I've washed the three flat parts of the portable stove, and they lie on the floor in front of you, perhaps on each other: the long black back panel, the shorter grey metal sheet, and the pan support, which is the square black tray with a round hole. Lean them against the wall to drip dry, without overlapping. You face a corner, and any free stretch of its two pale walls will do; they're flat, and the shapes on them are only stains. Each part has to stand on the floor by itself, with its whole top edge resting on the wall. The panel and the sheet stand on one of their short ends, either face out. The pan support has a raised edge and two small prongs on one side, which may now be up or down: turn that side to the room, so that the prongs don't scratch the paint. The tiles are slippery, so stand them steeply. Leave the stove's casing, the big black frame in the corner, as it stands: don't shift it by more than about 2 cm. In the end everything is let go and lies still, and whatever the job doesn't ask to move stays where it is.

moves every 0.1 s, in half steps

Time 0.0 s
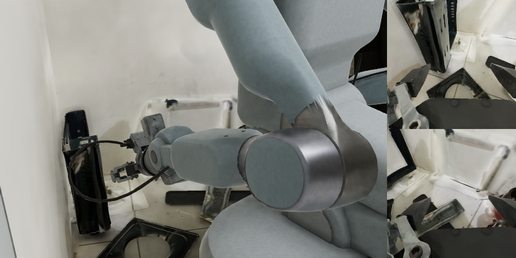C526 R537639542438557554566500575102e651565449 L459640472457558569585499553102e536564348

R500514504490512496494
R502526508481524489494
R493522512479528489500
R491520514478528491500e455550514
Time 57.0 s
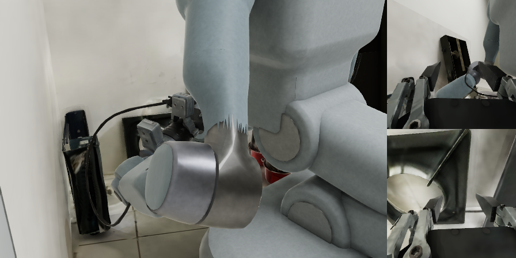C526 R487665576474549583596501529063e591598507 L514584475555463575580498440069e505569346

R533468446
R532474462
R517486475e523494511
R517490481e519494513
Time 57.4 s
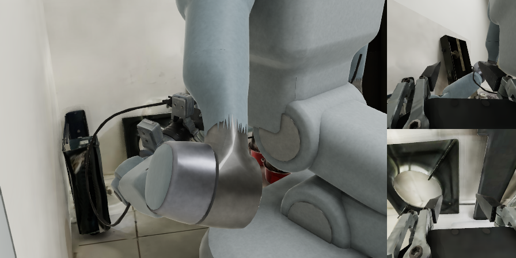C526 R492661569474550583596501529063e598597506 L514584475555463575580498440069e505569346

R519484487
R521486485
R517494483
R515496485
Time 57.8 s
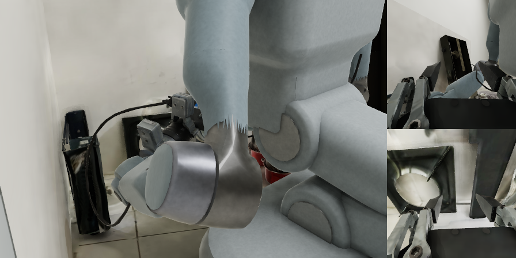C526 R495658567473549583596502529063e602597507 L514584475555463575580498440069e505569346

R515496487
R515496489
R515496489
R513496489
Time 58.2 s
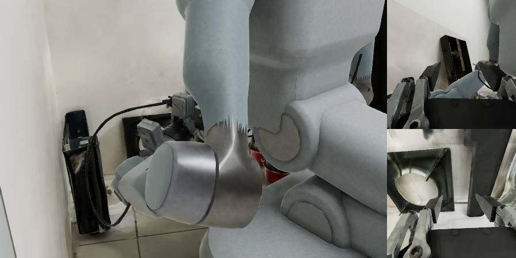C526 R497657566473549583596502529063e604596507 L514584475555463575580498440069e505569346

R508500490
R504502494
R504502496
R504502498
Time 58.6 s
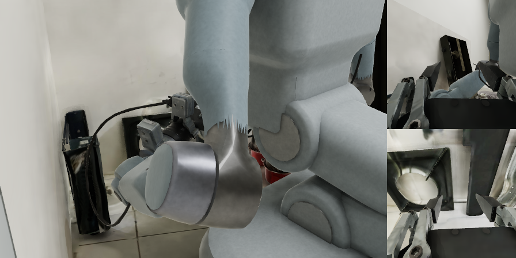C526 R498657565473549583595502530063e605596506 L514584475555463575580498440069e505569346

R504502498
hold
hold
hold
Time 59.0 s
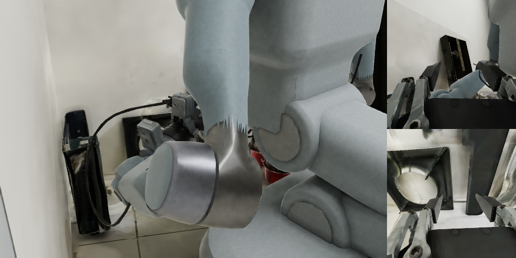C526 R498657565473549583595501530063e605596506 L514584475555463575580498440069e505569346

hold
hold
hold
hold
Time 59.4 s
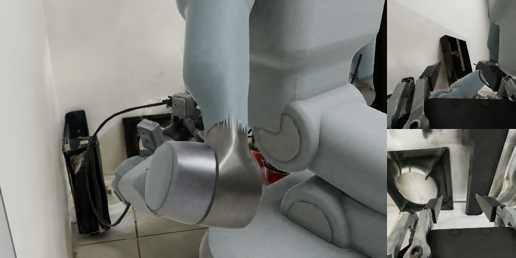C526 R498657565473549583595501530063e605596506 L514584475555463575580498440069e505569346

hold
hold
hold
hold
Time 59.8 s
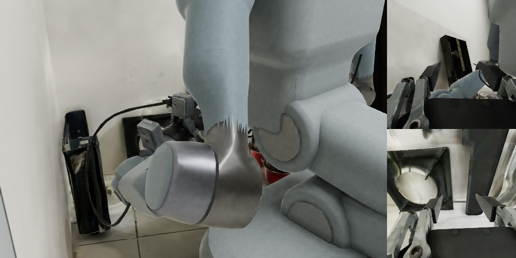C526 R498657565474549583595501530063e605596506 L514584475555463575580498440069e505569346

hold
hold
hold
hold
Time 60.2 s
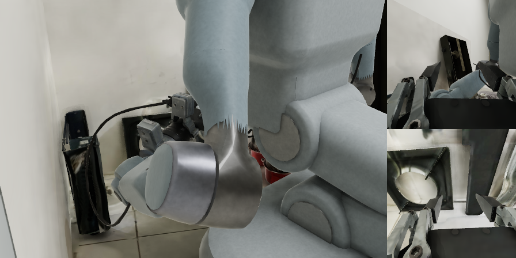C526 R498657565474549583595501530063e605596506 L514584475555463575580498440069e505569346

done
